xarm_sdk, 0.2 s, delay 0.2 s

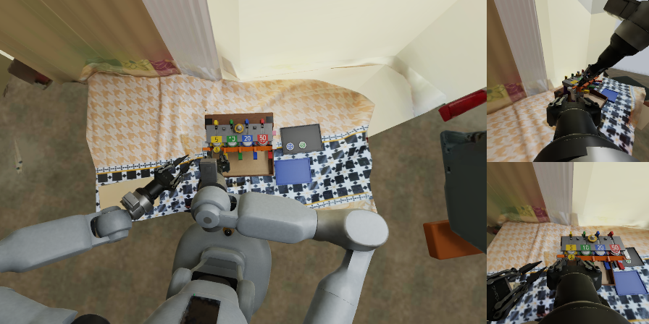R 478 72 188, 57 13 -81, 21 -98 0, 25. L 435 157 190, 78 -52 -35, -55 -83 0, 23. Camera 364 -40 1082, 10 2 -99, 18 -98 0
right.set_servo_cartesian([478.1, 71.6, 187.7, -179.9, -35.8, 12.3])
right.set_gripper_position(206)
left.set_servo_cartesian([434.9, 156.6, 189.8, -179.3, -69.7, -34.1])
left.set_gripper_position(193)

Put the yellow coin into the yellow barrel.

right.set_servo_cartesian([492.2, 74.2, 187.0, -179.6, -35.4, 12.2])
right.set_gripper_position(0)
left.set_servo_cartesian([434.9, 156.6, 190.0, -179.3, -69.7, -34.1])
left.set_gripper_position(186)
